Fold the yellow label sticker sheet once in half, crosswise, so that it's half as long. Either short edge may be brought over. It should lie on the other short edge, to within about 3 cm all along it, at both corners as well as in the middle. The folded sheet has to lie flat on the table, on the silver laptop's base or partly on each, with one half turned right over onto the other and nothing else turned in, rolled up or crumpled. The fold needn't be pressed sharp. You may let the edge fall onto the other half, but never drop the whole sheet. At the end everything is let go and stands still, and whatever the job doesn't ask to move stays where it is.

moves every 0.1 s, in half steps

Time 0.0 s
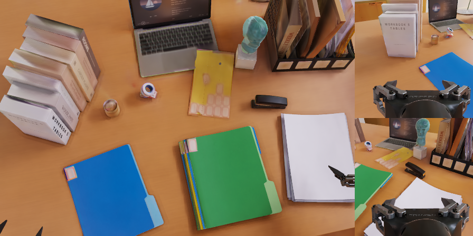C569 R619772329455558568583498556102e624743195 L394771280513557581598502483102e445743156

R474502510497496495492
R450502520493490491493
R426498530494486487488
R422500534493484483492
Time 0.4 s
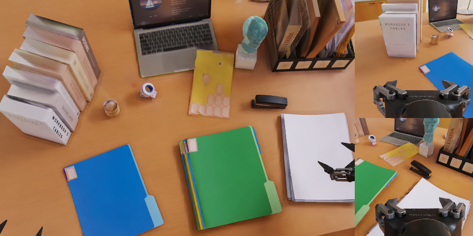C569 R609773332456565562579496561092e629741200 L394771280513557581598502483102e445743156

R411502536491482482488e561480559
R406502541491480482491
R400506540489478480488
R400508544489478478492
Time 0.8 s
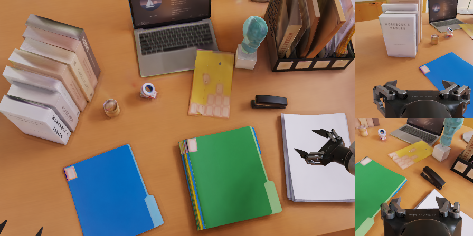C569 R590772342456572553571492570079e646726218 L394771280513557581598502483102e445743156

R401528533482474471488e643250706
R402534531481472468491e569242757
R411530536483474469487
R426528545485476467492
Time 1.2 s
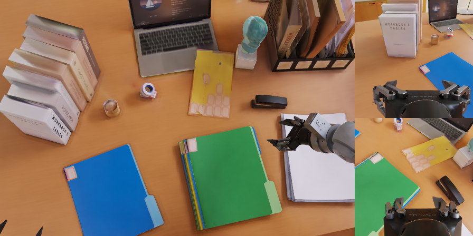C569 R570776349461585537557491582065e657676263 L394771280513557581598502483102e445743156

R421536548483474465488e347314744
R404534551487470469492e334398698
R417532551488474472488
R422530546486476475492
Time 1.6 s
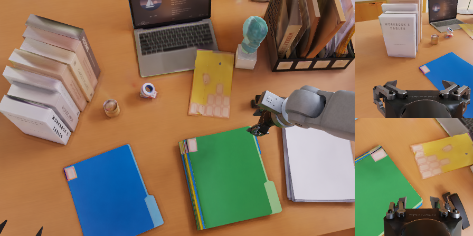C569 R553783358475594521539490592052e627652301 L394771280513557581598502483102e445743156

R425528547485478477488
R431528548487480478491e337484579
R438528545489482480488e336488562
R446526544489480480492
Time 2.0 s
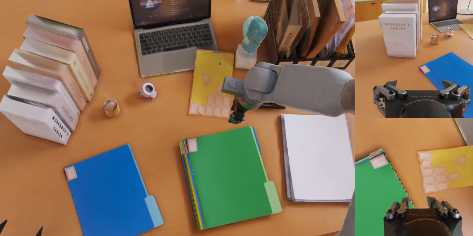C569 R540789365487599509524495597038e597650316 L394771280513557581598502483102e445743156

R457528540489484480495
R459526540491486482500
R464522533492486487500e404532519
R471520530494488487500e415532512
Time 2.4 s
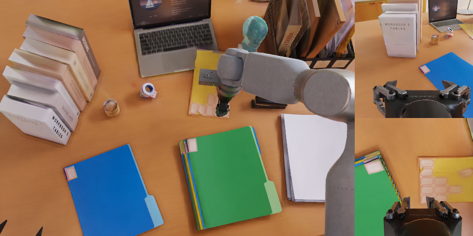C569 R532794372497600501513499599036e577656321 L394771280513557581598502483102e445743156

R485512520497494491500
R495506507
R504500501
hold
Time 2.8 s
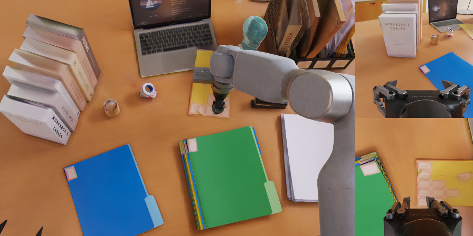C569 R530795373500600501511499599036e572658322 L394771280513557581598502483102e445743156

hold
hold
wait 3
R486526502
R471548503
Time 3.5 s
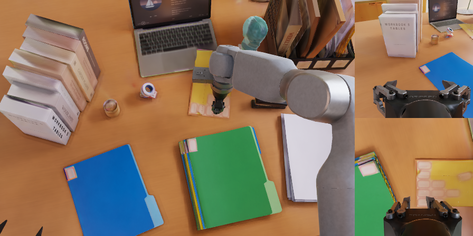C569 R529797374500600500512500599036e571660323 L394771280513557581598502483102e445743156

R468550499
R479542505
R488536510
R491534507
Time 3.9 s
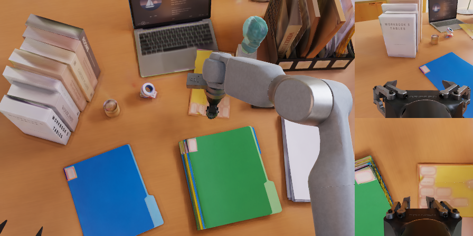C569 R526806373500600499512501599036e568668324 L394771280513557581598502483102e445743156

R491528505e505530505
R493522507e507526505
R493518505
R495512507
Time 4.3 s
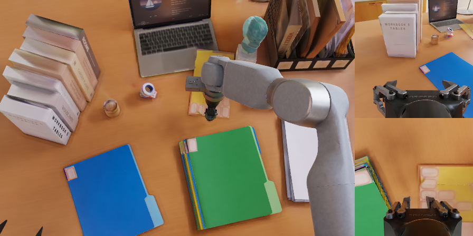C569 R526810373500600499512501599036e568673325 L394771280513557581598502483102e445743156

R495510507
R493512505
R493512505
R495512505
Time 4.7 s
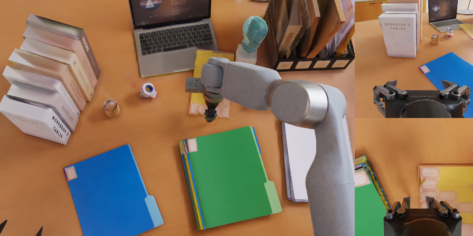C569 R526812373500600499512501599036e568674325 L394771280513557581598502483102e445743156

R495510505
R495506505
R495504505
R495502505
R495502503
R495502503
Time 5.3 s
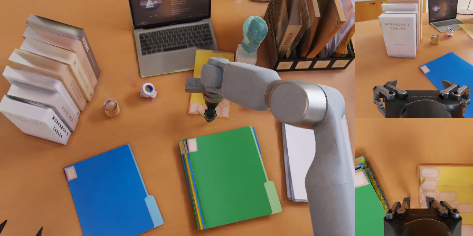C569 R525813374500600500512500599035e567675325 L394771280513557581598502483102e445743156

R496502501
hold
hold
hold
hold
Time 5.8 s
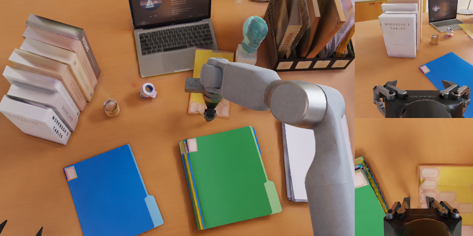C569 R525813374500600500512500599035e567675325 L394771280513557581598502483102e445743156

R498502498500498500465
R498502498500498500465
R501502494498500500475
R503500496498500500492
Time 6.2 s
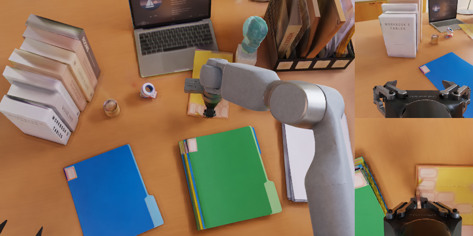C569 R525813374500600501511499599009e567675325 L394771280513557581598502483102e445743156

R502500498500500500492
R502500498500500500492
hold
hold
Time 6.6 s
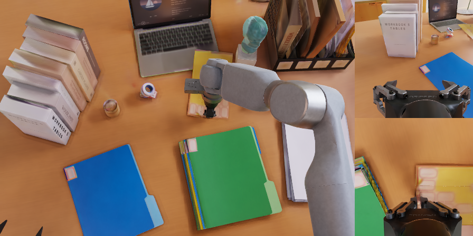C569 R525813374500600501511499599009e567675325 L394771280513557581598502483102e445743156

hold
hold
R500478500
R500458498
R499434508
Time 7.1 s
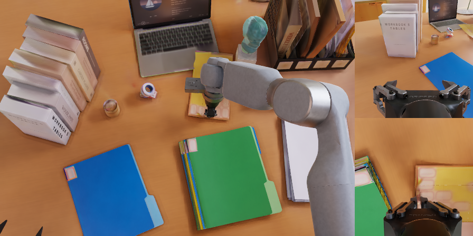C569 R525808373500600500511500599009e568671324 L394771280513557581598502483102e445743156

R498422514504502501492
R498412526508502499492
R500408536512500500492
R499410553518498499492
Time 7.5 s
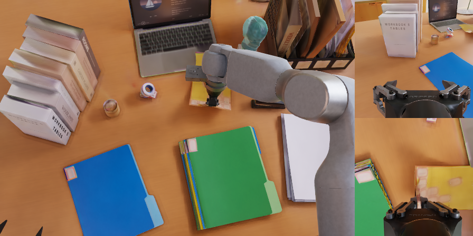C569 R526792378501600506511494599009e571660322 L394771280513557581598502483102e445743156

R503416565520500499492
R504430578522500500492
R508440588525500498492
R509456597525500498492
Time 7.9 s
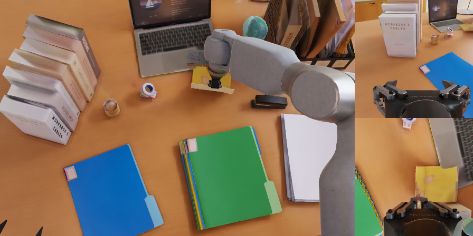C569 R527780393502598521511479597009e571654321 L394771280513557581598502483102e445743156

R508466603525500498492
R509484607525500496492
R509498607527500496492
R508516601527500498492e493558517
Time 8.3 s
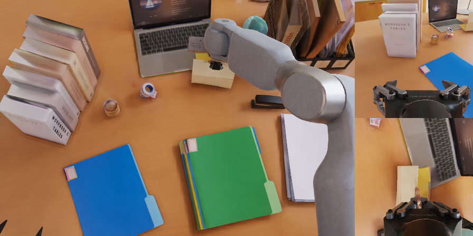C569 R529778413504593537510463592009e568660322 L394771280513557581598502483102e445743156

R509528597527500498492e495568517
R506542588526502500492
R505550582527502498492
R501556567525500498492
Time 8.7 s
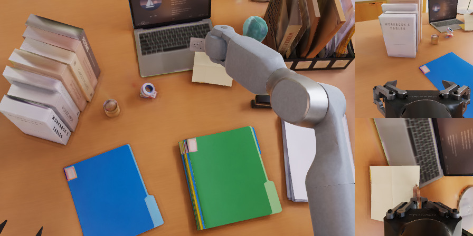C569 R531788429506585553510447584009e566674325 L394771280513557581598502483102e445743156

R501558557523500498492
R503554543521500497492
R500552535521500497492
R500546526518500499492
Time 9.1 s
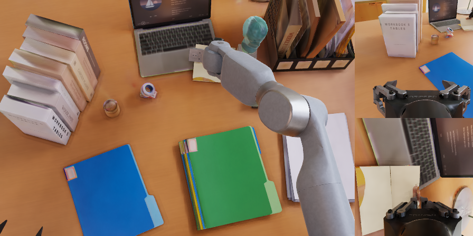C569 R532799437507576564508435576009e563689325 L394771280513557581598502483102e445743156

R497544518516500499492
R498534514514500500492
R494530511512500500492
R496512510506500499492
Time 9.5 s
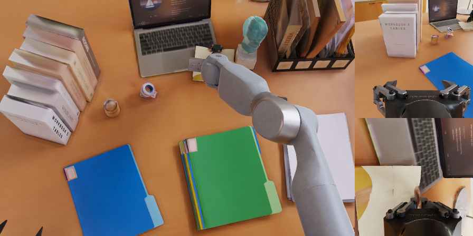C569 R532807439508570571508429570009e562698324 L394771280513557581598502483102e445743156

R495502505
Re508504501
Re508504501
hold
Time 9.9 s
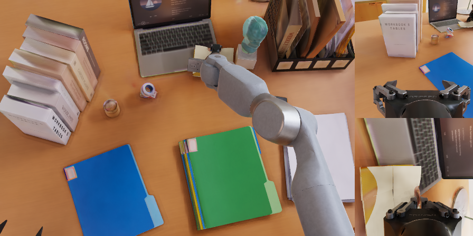C569 R532806440508570571507428569009e562699323 L394771280513557581598502483102e445743156

hold
hold
hold
hold
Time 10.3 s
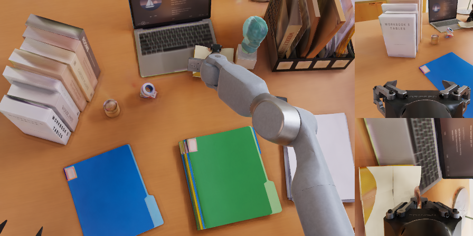C569 R532807440508570571508428569009e562699323 L394771280513557581598502483102e445743156

hold
hold
R500500500500500500516
R502500500500500500516
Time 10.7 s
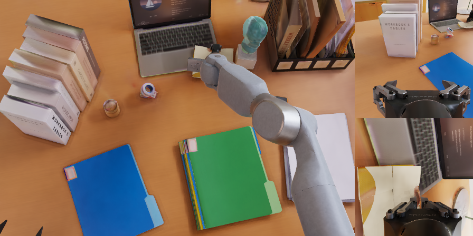C569 R532807440508570571508429570015e562699323 L394771280513557581598502483102e445743156

R502500500500500500513
hold
hold
hold
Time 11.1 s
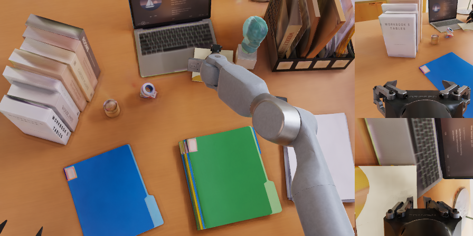C569 R532807440508570571508429570023e562699323 L394771280513557581598502483102e445743156

hold
R499474492496500501500
R497450481491500503500
R494428473489500502509
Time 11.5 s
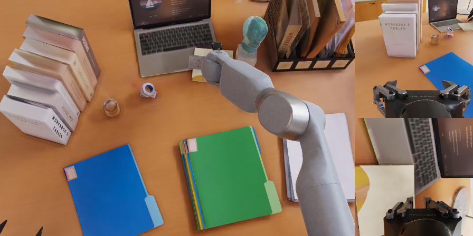C569 R532801437507573568508431572024e565691325 L394771280513557581598502483102e445743156

R492430462488500502509
R490432450488500502510
R491430444488500502506
R490434438488498502507
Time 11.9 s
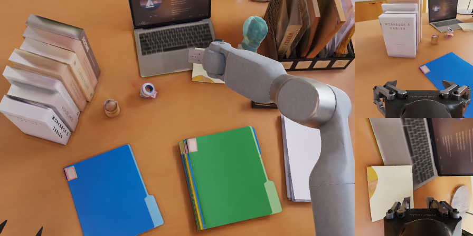C569 R531787428507578562509438578035e571674325 L394771280513557581598502483102e445743156

R490436436488498500505
R495464459492500501500
R494486485
R503504494
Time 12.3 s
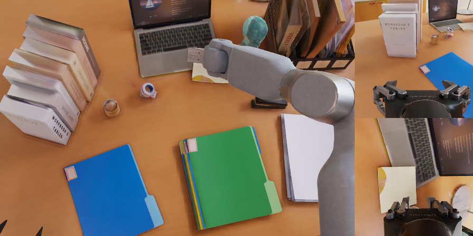C569 R530780421506581558509442581039e575665324 L394771280513557581598502483102e445743156

hold
hold
hold
hold
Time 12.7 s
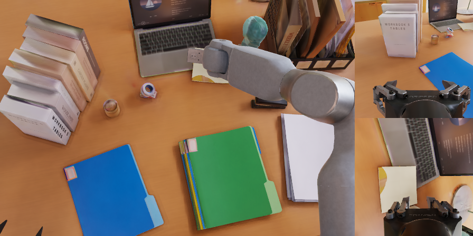C569 R530780421506581558510442581039e575665324 L394771280513557581598502483102e445743156

hold
hold
hold
hold
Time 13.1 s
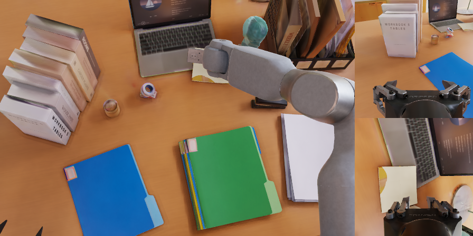C569 R530781421506581558510442581039e575665324 L394771280513557581598502483102e445743156

hold
hold
hold
hold
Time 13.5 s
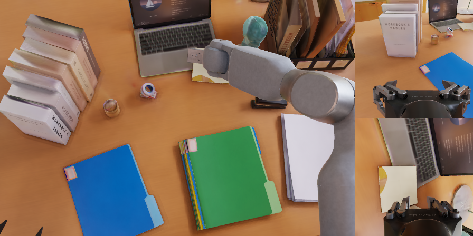C569 R530781421506581558510442581039e575665324 L394771280513557581598502483102e445743156

done
